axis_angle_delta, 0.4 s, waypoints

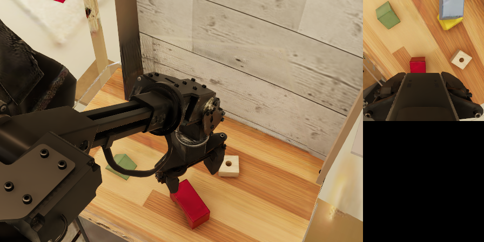R 262 -40 74, -2 0 -100, 82 -58 -2, 50. Camera -12 -155 636, 51 24 -83, 43 -90 0

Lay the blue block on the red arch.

position: 8.0 6.1 2.4; rotation: -0.06 -0.31 0.95 3.6; gripper: 5.1
